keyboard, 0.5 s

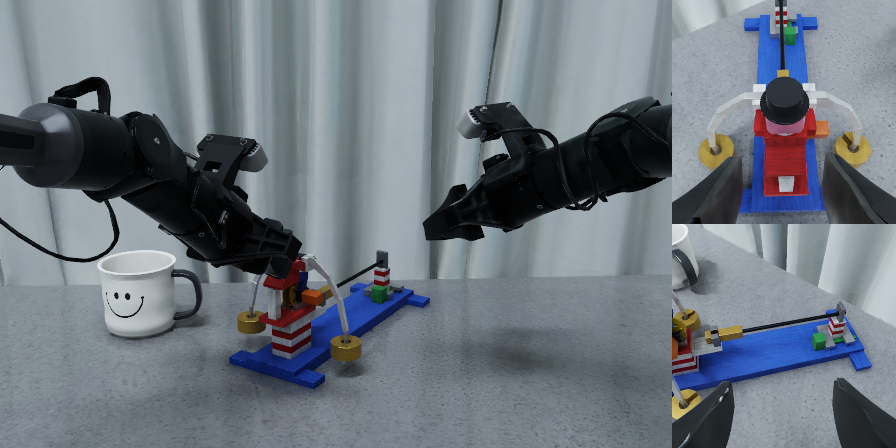R 125 203 750, -60 48 64, 72 -1 69, 52. L -76 235 708, 42 62 66, 84 1 -54, 43. Camera 369, 0 27 96, 100 0 0

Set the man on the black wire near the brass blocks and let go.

R> r1 w1 L> d7 f11 w8
